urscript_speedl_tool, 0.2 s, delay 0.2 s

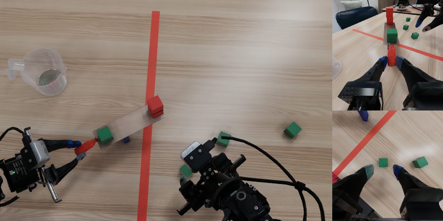R 56 859 157, -38 81 45, 76 0 64, 44. L -178 841 199, 85 28 44, 45 3 -89, 19. Camera 908, 0 95 32, 100 0 0

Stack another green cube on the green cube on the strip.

speedl(in_tool([-0.015, -0.001, 0.057, 0.01, -0.01, 0.01]), a=5) # right
rq_move(122) # right
speedl(in_tool([-0.006, -0.001, 0.001, -0.02, -0.03, -0.02]), a=5) # left
rq_move(255) # left
